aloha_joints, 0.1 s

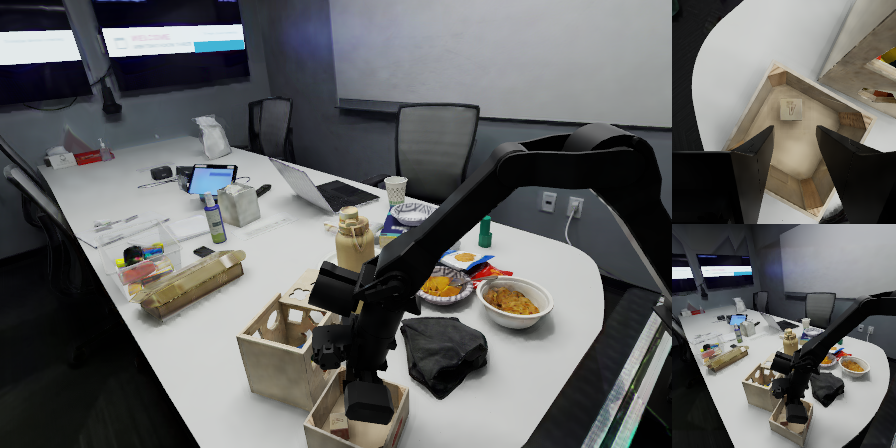R joints 36 125 76 -22 -5 -14, 360 282 88, 22 26 -94, 78 -63 0, 39. Camera 34 534 575, 71 -56 -42, -65 -75 -10
[0.634, 2.184, 1.335, -0.386, -0.085, -0.244, 0.45]

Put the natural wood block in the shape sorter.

[0.635, 2.202, 1.347, -0.381, -0.086, -0.247, 0.45]
